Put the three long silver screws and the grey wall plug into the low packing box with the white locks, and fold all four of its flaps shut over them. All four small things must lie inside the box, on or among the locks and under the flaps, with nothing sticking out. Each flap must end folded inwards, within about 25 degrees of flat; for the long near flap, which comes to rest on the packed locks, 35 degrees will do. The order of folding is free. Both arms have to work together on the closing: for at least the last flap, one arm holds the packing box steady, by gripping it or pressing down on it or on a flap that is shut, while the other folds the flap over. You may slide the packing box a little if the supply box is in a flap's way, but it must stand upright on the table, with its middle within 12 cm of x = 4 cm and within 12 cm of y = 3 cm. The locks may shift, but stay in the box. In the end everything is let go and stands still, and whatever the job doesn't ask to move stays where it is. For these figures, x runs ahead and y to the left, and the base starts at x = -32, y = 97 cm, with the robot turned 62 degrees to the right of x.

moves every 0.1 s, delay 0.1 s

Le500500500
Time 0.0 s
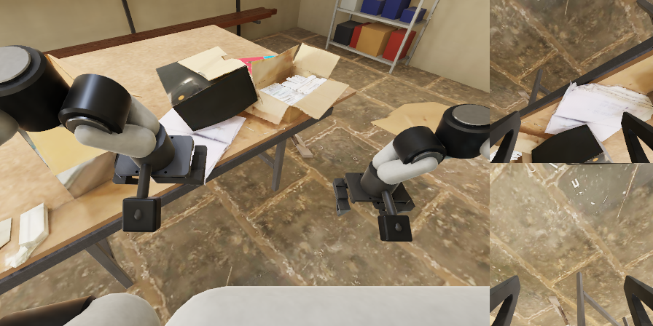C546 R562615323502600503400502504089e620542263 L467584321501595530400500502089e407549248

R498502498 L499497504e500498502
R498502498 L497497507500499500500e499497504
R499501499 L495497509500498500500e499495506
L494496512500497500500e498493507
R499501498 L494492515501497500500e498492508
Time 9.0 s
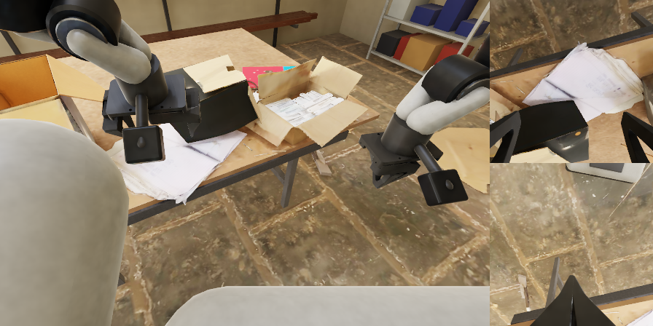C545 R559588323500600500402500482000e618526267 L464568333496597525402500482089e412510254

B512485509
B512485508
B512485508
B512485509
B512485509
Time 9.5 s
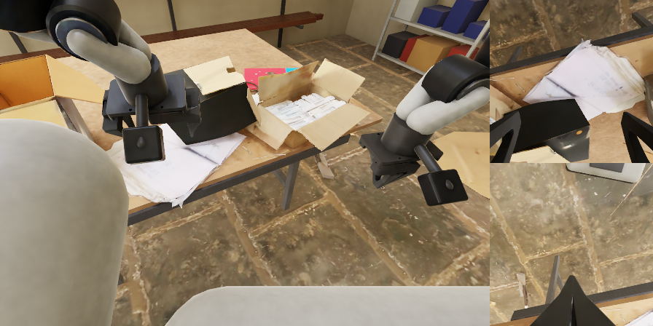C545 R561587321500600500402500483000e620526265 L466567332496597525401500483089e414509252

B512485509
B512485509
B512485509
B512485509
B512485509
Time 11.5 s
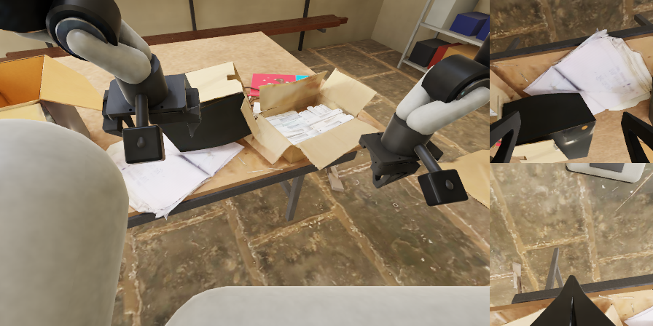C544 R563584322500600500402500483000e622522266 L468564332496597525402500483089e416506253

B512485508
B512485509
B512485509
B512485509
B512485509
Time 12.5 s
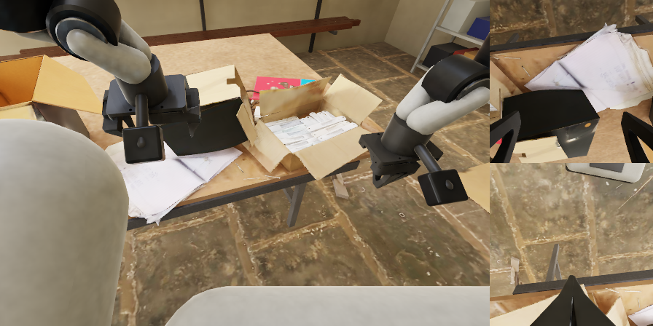C546 R558592319500600500401500484000e616530262 L463572330496597525401500484089e409514251

B512485508
B512485509
B512485509
B512484509
B512484509
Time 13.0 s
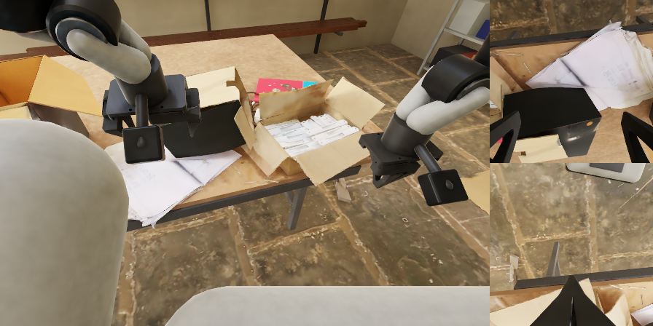C545 R561587320500600500402500483000e620525264 L466567331496597525401500483089e414509251

B512485509
B512485509
B512485509
B512485509
B512485509
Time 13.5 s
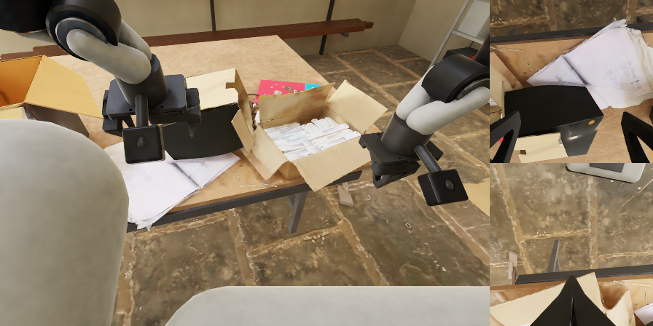C546 R562589327500600500401500484000e620527270 L467569338496597525401500484089e413511259

B512485508
B511485508
B511485509
B511485509
B512485509
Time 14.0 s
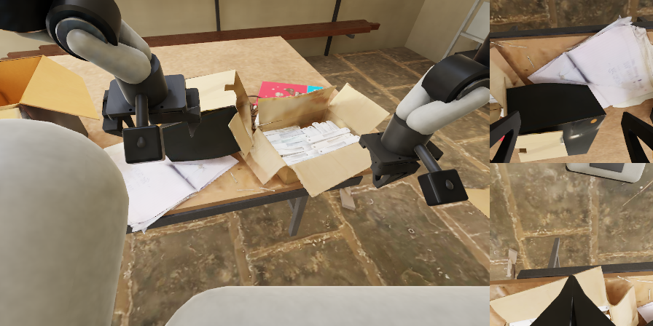C545 R558587322500600500401500484000e616525265 L463567333496597525401500484089e410509255

B512484509
B512484509
B512484508
B512485508
B512485509
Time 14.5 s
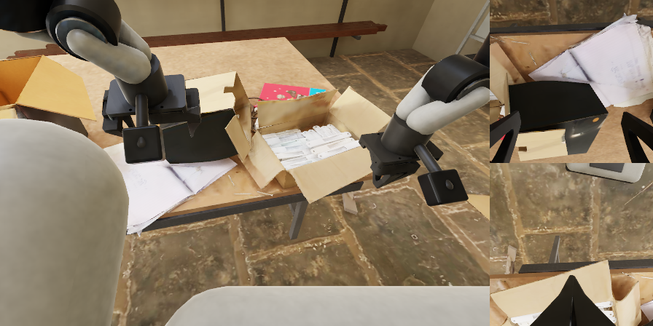C545 R562591326500600500401500483000e621529269 L467571336496597525401500483089e414513257

B512485509
B512485509
B512485509
B512485509
B512485509
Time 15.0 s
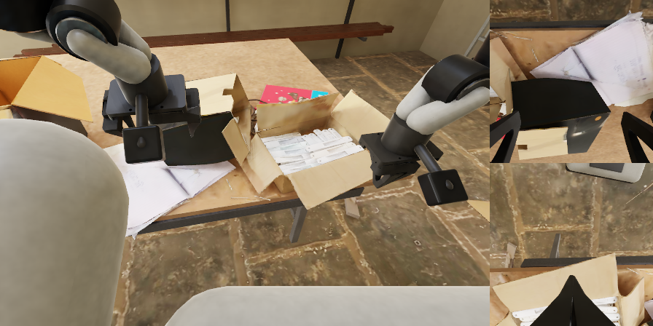C545 R563588322500600500402500481000e622527267 L467569331496597525402500482089e416511251

B511485509
B511485509
B511485508
B512485508
B512485509
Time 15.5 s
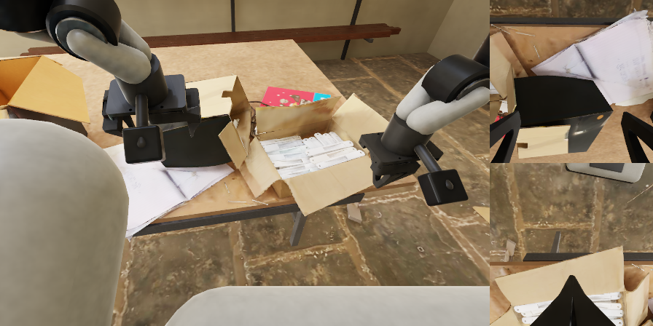C545 R563589320500600500401500483000e621527263 L468569330496597525401500483089e415511251

B512484509
B512484509
B512484509
B512485508
B512485508
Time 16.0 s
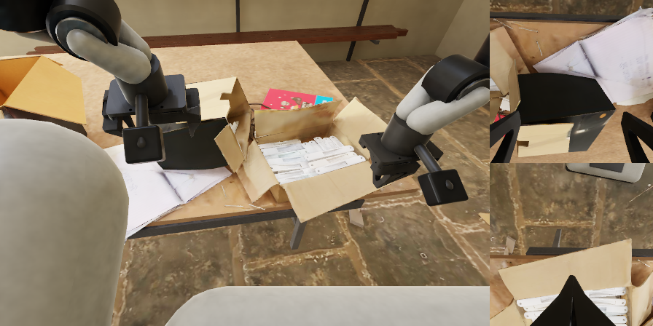C546 R561589322500600500402500482000e620528266 L466569332496597525402500482089e414511253

B511485509
B511485509
B511485509
B512485509
B512485509
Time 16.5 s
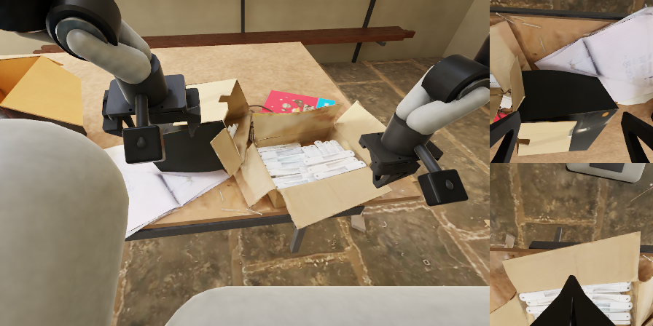C545 R563587322500600500402500483000e622525266 L468567332496597525401500483089e415509253

B512485509
B512485509
B512485509
B512484508
B512484508
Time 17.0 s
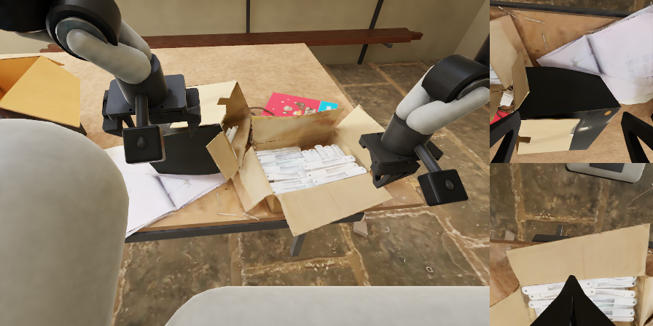C545 R561586323500600500402500483000e620525267 L466566334496597525401500483089e413509254

B511484509
B511485509
B511485509
B512485509
B512485509
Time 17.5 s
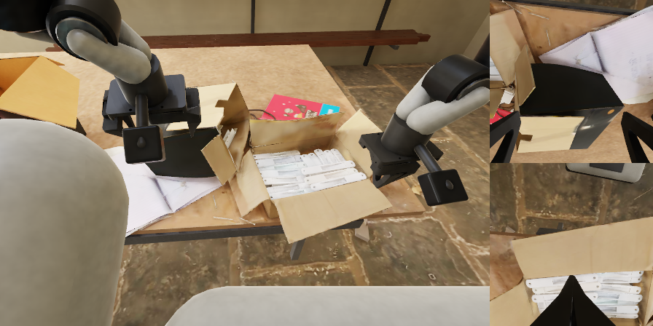C546 R559589323500600500402500482000e618527267 L464569333496597525402500482089e412511253

B512485509
B512485509
B511485508
B511485508
B511484509
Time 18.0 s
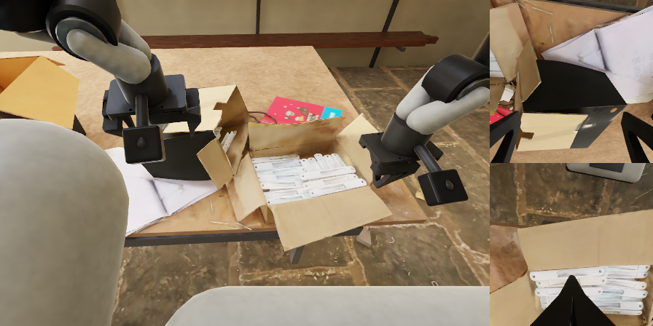C546 R560590320500600500401500483000e619528263 L465570331496597525401500483089e412512252

B512484509
B512484509
B512485509
B512485509
B512485509
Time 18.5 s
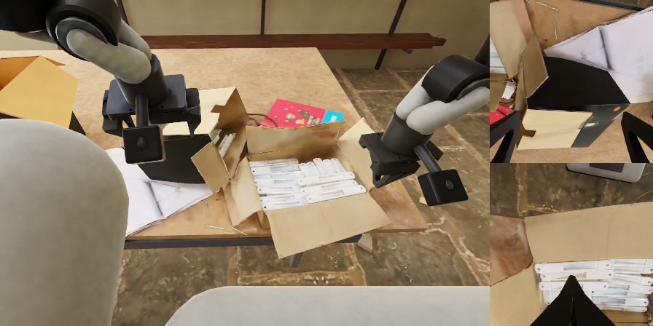C546 R564589320500600500401500484000e622527263 L469569332496597525401500484089e415511254

B511485508
B511485508
B511485509
B512485509
B512485509
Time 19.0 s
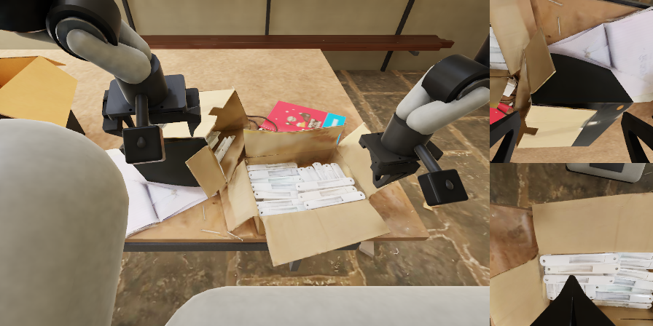C546 R558587321500600500402500482000e618525266 L463567331496597525402500482089e411509252

B512484509
B511484509
B511484509
B511485509
B512485508
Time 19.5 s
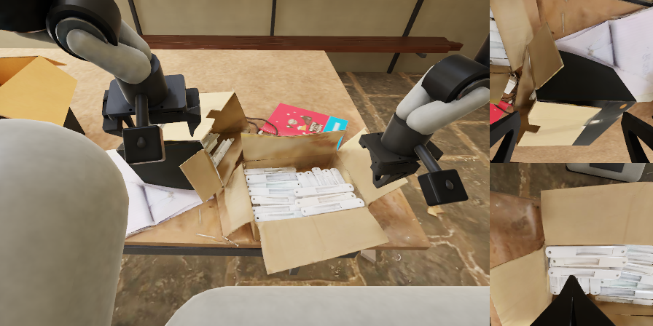C545 R559586320500600500402500483000e618525264 L464566330496597525402500483089e411509251

B512485508
B512485508
B512485509
B511485509
B511485509
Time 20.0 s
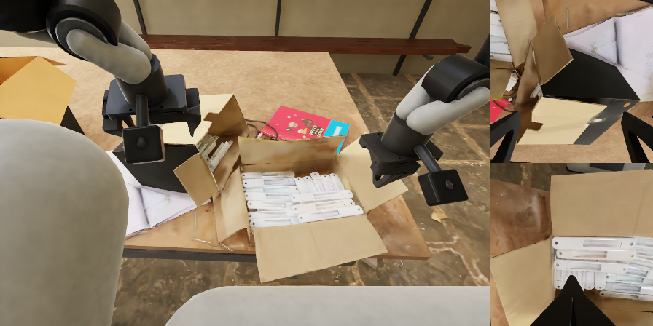C545 R560586322500600500402500482000e619524266 L465566332496597525402500482089e413508252

B511485509
B511485509
B512484509
B512484509
B512484509
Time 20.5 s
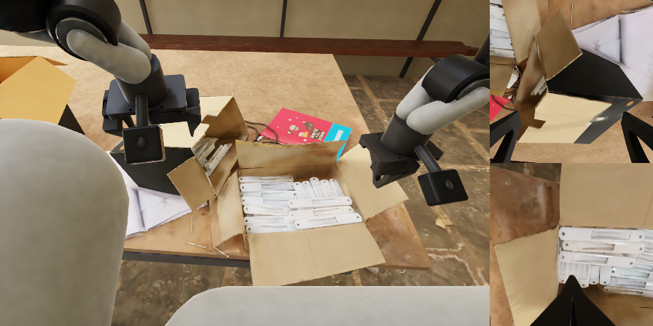C545 R560587322500600500402500483000e619525266 L465567332496597525402500483089e413509253

B512485509
B511485509
B511485508
B511485508
B511485509
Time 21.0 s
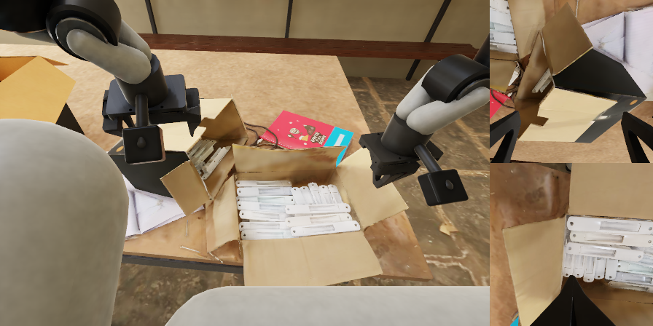C546 R560586321500600500402500483000e619525265 L465567331496597525402500483089e412509252

B512485509
B512485509
B512484509
B511484509
B511484509
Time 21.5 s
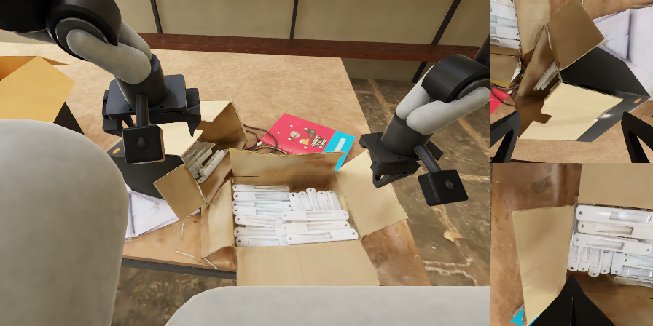C546 R561587322500600500401500484000e619525265 L466567333496597525401500484089e412509255

B508488506
B505493503
hold
hold
hold
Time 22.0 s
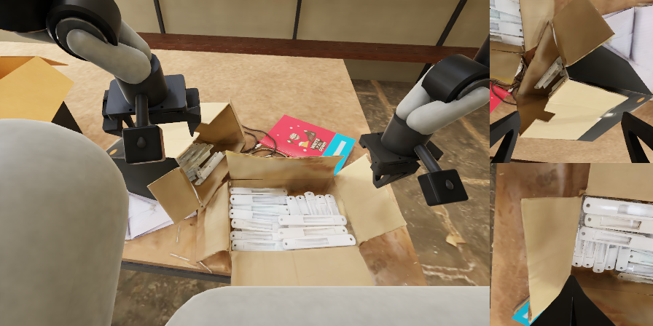C546 R561588321500600500402500481000e621528267 L466568330495597525402500481089e415511250

hold
R496511505501502496500
R493522511501504493500
R487530513500504492500
R486533513500504491500e487521526
R486532514501505490500e484516526
R488528516502504491500
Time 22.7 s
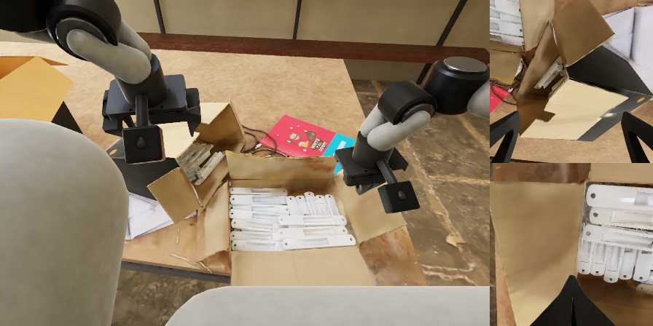C546 R558602326515599500402515487000e618537275 L466568330495597525402500481089e415511250

R490528517502503492500
R492532510500503493500
R496535503499502497500e490508511
R502535501e494502506
R505523502
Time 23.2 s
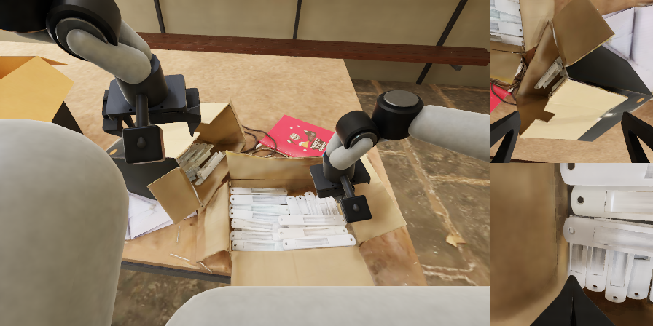C546 R554617332525597501404525492000e611546283 L466568330495597525402500481089e415511250

R506513503
R505511500
R510508500e499486501
R512504500e499480500
R515498504
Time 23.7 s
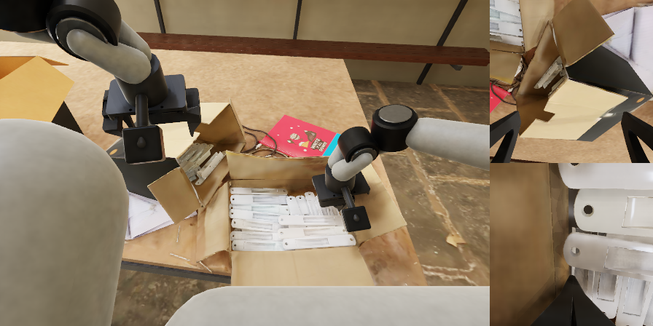C546 R557624332524597501403524493000e611545283 L466568330495597525402500481089e415511250

R517497505
R524500503
R531500503501501496500
R537500504501502495500e506485491
R543500505501503494500e506484490
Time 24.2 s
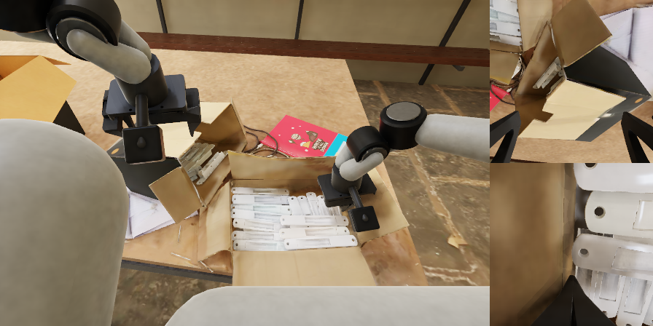C546 R559623332519598501402519490000e612541282 L466568330495597525402500481089e415511250

R547499507502503493500
R548500506502503493500
R548502504501504493500
R548502504501504493500
R548501504501504493500
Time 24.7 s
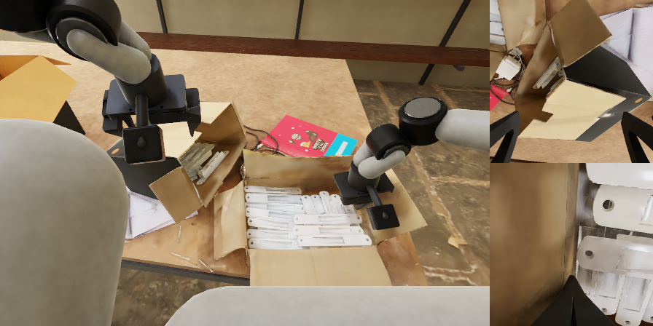C546 R568623333519598502402519490000e614537279 L466568330495597525402500481089e415511250

R547501503501503493500
R546501504501503493500
R544501503501504493500
R538501502501504492500
R533501501501503492500
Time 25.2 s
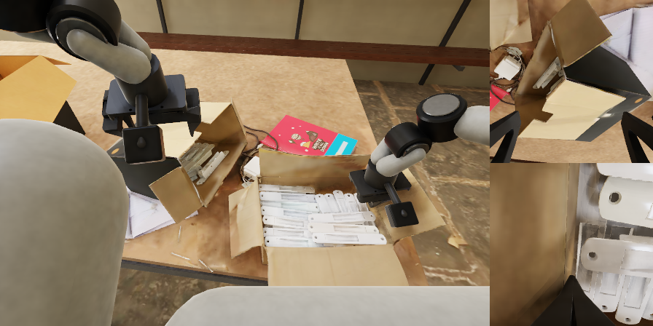C546 R577623335519598502402519490000e615535277 L466568330495597525402500481089e415511250

R520501501501503493500
R514500500501503493500
R509500500501502493500
R505500499500501495500
R503499499500501496500
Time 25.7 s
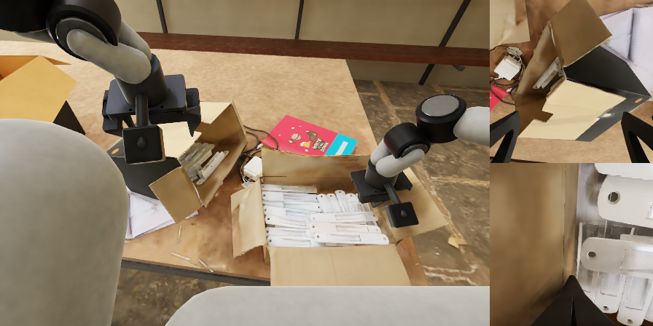C546 R577623335522598502403522492000e615535277 L466568330495597525402500481089e415511250

R501498499
R499499499
R498499499
R497499499
R497499499
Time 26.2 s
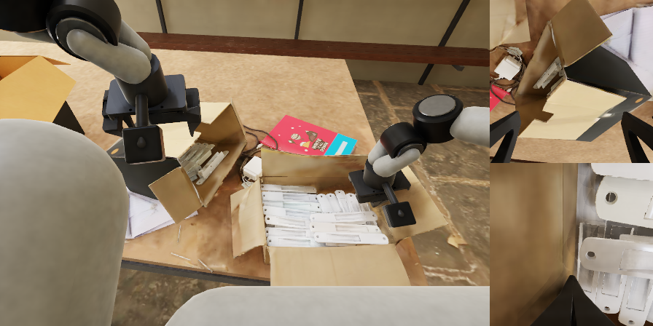C546 R577623335525597502404525493000e615535277 L466568330495597525402500481089e415511250

R497499500
R497499499
R497499499
R498500498
R498500498
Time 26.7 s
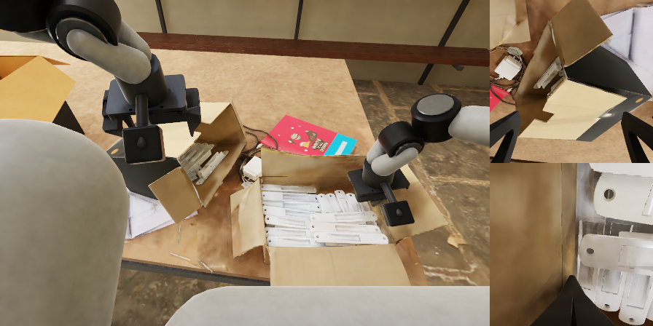C546 R577622335527596502404527494000e615535278 L466568330495597525402500481089e415511250

R498501498
R498501498
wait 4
R503501500
R507503500
R510504500
R512504501
R515503499
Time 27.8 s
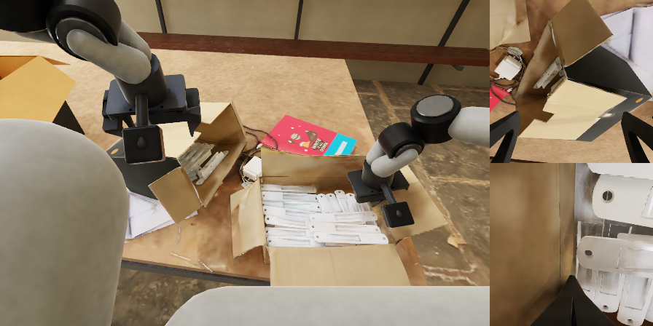C546 R577623335526597503404526493000e615535278 L466568330495597525402500481089e415511250

R516501500
R520500501
R524501501
R527501501500502497500
R530501502500502496500
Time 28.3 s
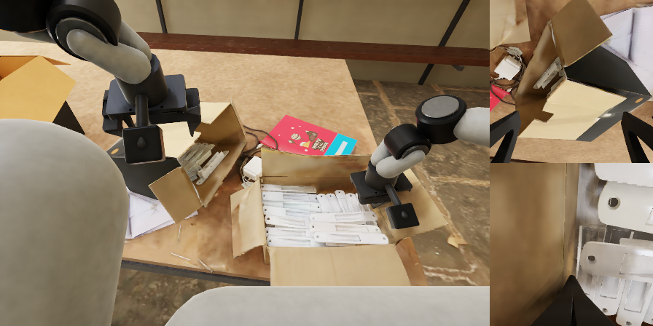C546 R577623334521598502403521491000e615535277 L466568330495597525402500481089e415511250

R530501502501503495500
R529501502501503494500
R521500502501503493500
R515500501501503493500
R510499501501503493500
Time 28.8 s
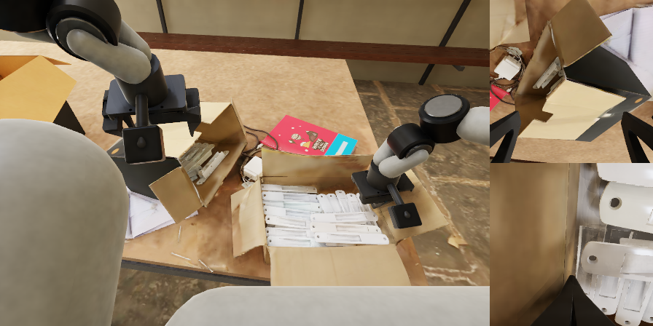C546 R577623334520598502402520490000e616535276 L466568330495597525402500481089e415511250

R507499501501502495500
R504499501500501497500
R501498501
R500499501
R500499501
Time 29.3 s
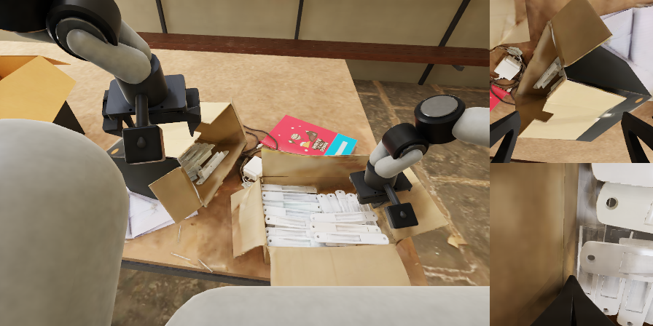C546 R577623334524597502403524492000e615535277 L466568330495597525402500481089e415511250

R499499501
R498499501
R497499501
R497500500
hold
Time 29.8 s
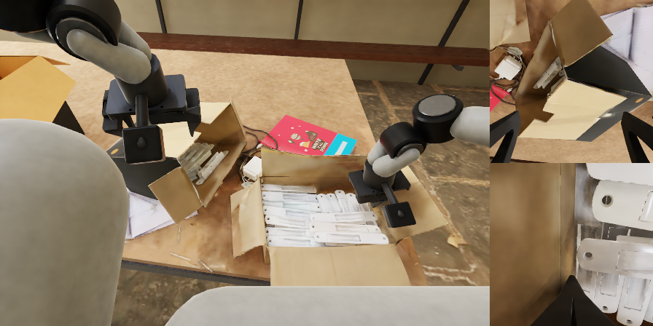C546 R577622334525597502404526493000e615535277 L466568330495597525402500481089e415511250

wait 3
R504501501
R508502502
R511503502501500499500
R513504502
R515503501
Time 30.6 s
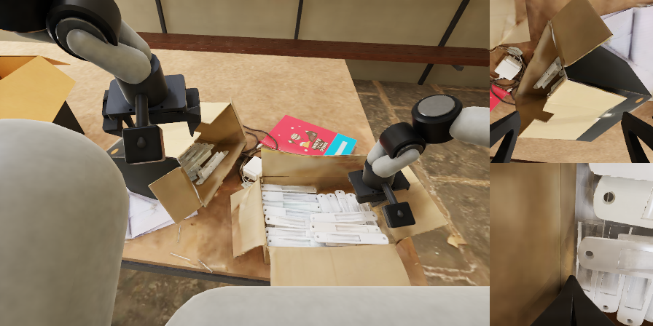C546 R577623335526597503404526493000e615535277 L466568330495597525402500481089e415511250

R517501501
R521501501
R525501501500502497500
R529501501500502496500
R532501501500502495500
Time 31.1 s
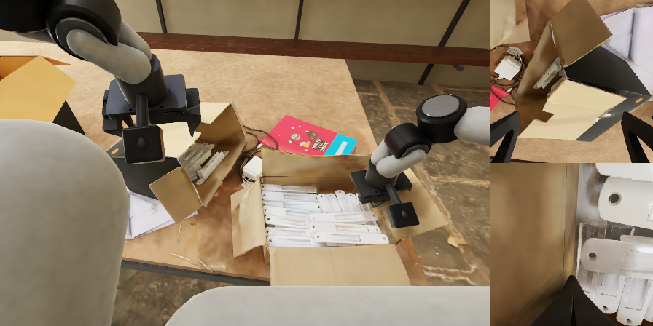C546 R577623335521598503403521491000e615535277 L466568330495597525402500481089e415511250

R532501502501503494500
R531501502501503493500
R523500502501503493500
R517500502501503493500
R512500501501503493500
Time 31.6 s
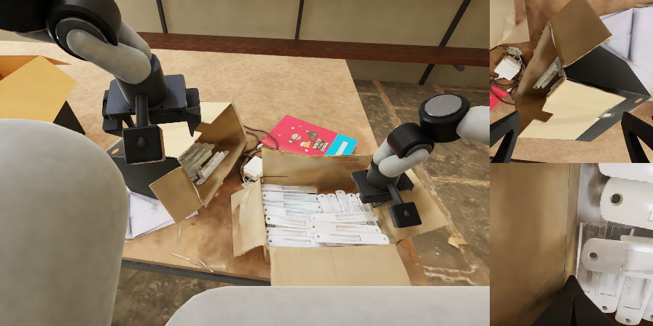C546 R577623334520598502403520490000e616535276 L466568330495597525402500481089e415511250

R509499501501502494500
R506499501500502496500
R503498501500501497500
R502498501
R501499501
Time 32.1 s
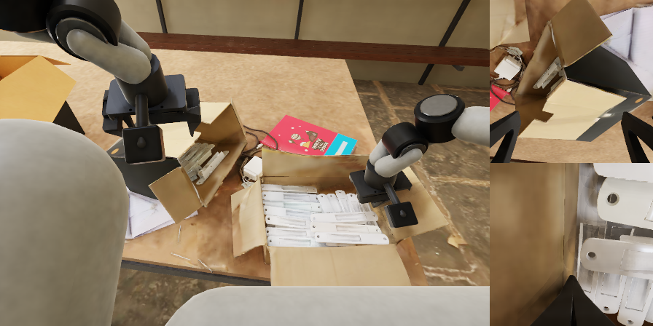C546 R577623334525597502403525492000e615535277 L466568330495597525402500481089e415511250

R499499501
R499499501
R498499501
R499499501
hold
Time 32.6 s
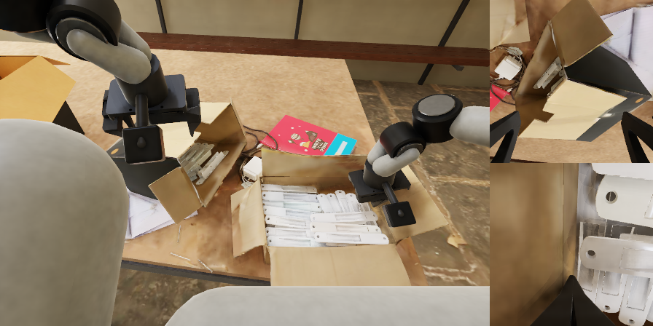C546 R577622335526596502404526493000e615535277 L466568330495597525402500481089e415511250

hold
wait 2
R491488500500502500524 L510510493501500501460
R482476499501504500524 L520519487503501501460
R487459502504516501518 L536530476505503501460
R497450502505529502500 L548531475510503501467
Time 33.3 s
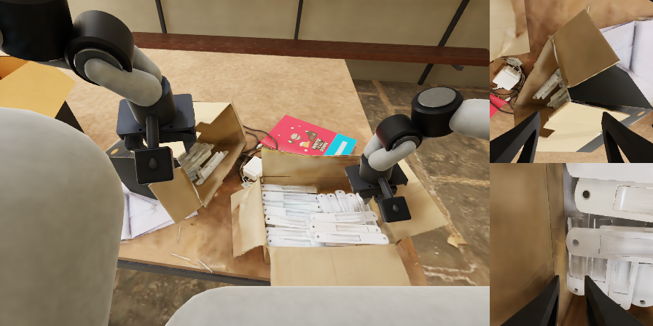C546 R574618334526596501404526497021e614533278 L468574326494597523402499479054e415511249

R508449502505536501500 L555540468512504502483e518492499
R508451501505536501500 L560552460513505503495e522490508
R502459505505535501500 L540564456516507504500e519492502
R499465511505535501500 L518573454518508505500e514498499
R493475520505535502500 L486574458519507504500e507501483
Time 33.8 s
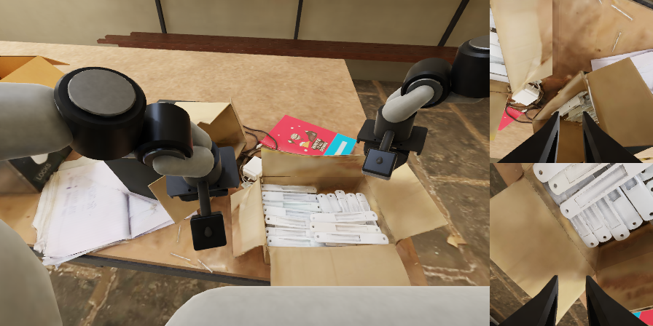C546 R572593336520598494422519559023e615519270 L485593315494594535402501480020e420511248

R487483526505534502500e488493516 L463567465518507503500
R479491535506534502500e482499530 L448559475517506503500e497509475
R477495543507534502500 L445549484513502502500
R473501545506533503500 L462540509514502501500
R472503545506533503500 L472541521514503502500
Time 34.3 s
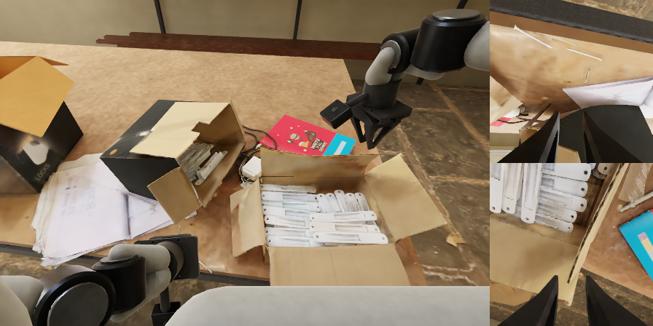C546 R565587351512599492474511596023e608518280 L465621304492579560401500487020e420515242

R472506544505534503500 L492532527512505501500
R471508543505534503500e457511540 L502523527510505500500e495535524
R475522539505533503500e457517536 L505511515505503500500e494523505
R476533536506531502500 L499509497
R483549521504522502500 L495507491497498501500
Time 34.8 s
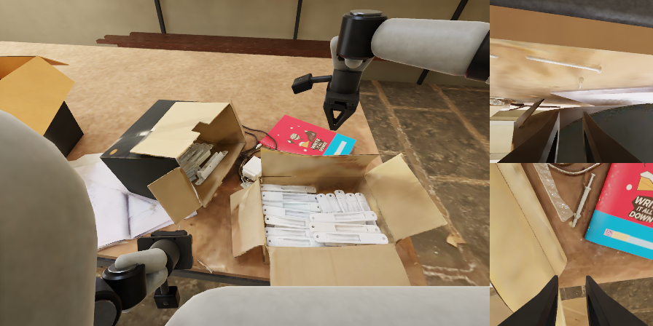C546 R554593371503600497536502593023e590528299 L462632317496567574400501494020e418528256

R490561507502514502500 L499501499
R499565500500512501500
R503563501501511501500 Le497503494
R501552500501508501500 Le497503493
R500542499500507501500 L499501498
